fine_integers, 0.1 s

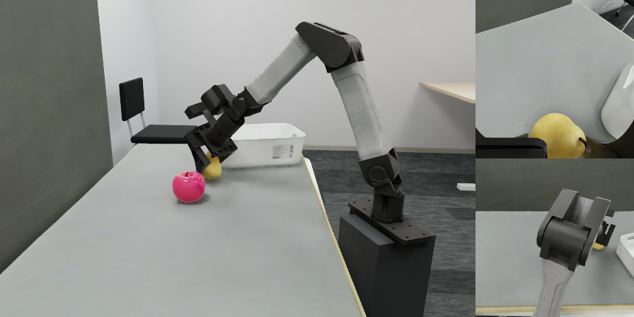R 393 294 38, 67 32 -67, 52 -84 12, 74. Camera -662 550 393, 91 -29 -29, -31 -95 0
39288,29447,3849,-26446,-8299,-12269,7400

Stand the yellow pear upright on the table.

39220,29328,6580,-26532,-8326,-12237,7400
